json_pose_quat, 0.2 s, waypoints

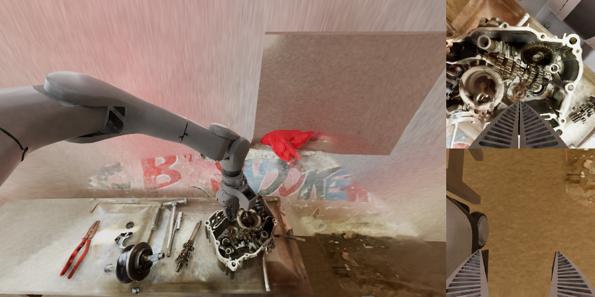R 150 -410 -120, 14 0 -99, -1 -100 0, 119. L 438 -9 141, -1 -1 -100, -64 77 0, 0. Base. Camera 42 23 721, 84 0 -54, 0 -100 0
{"right": {"position": [0.150, -0.410, -0.120], "rotation": [0.001, -0.997, 0.003, -0.071], "gripper": 0.119}, "left": {"position": [0.438, -0.009, 0.141], "rotation": [0.006, 0.342, -0.940, 0.004], "gripper": 0.000}, "base": [0.000, 0.000, 0.000]}

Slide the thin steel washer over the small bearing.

{"right": {"rotation": [0.000, -0.997, 0.003, -0.071]}, "left": {"position": [0.439, -0.007, 0.127], "rotation": [0.004, 0.342, -0.940, 0.001]}}
